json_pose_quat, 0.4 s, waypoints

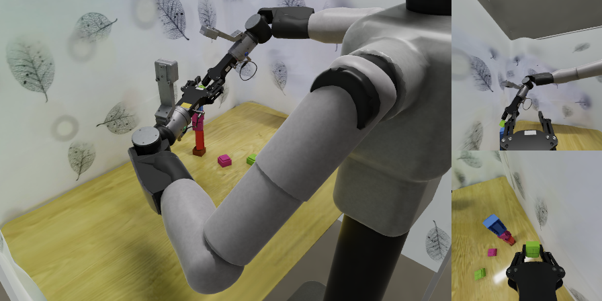R 629 -82 171, 25 69 -68, 93 -36 -3, 31. L 476 37 275, 32 -92 21, -94 -33 -2, 58. Camera -182 620 632, 60 -59 -54, -70 -71 0
{"right": {"position": [0.629, -0.082, 0.171], "rotation": [0.236, -0.760, -0.513, -0.321], "gripper": 0.031}, "left": {"position": [0.476, 0.037, 0.275], "rotation": [0.445, 0.508, -0.369, 0.639], "gripper": 0.058}}

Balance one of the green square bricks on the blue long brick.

{"right": {"position": [0.631, -0.063, 0.210], "rotation": [0.320, -0.682, -0.443, -0.486], "gripper": 0.026}}
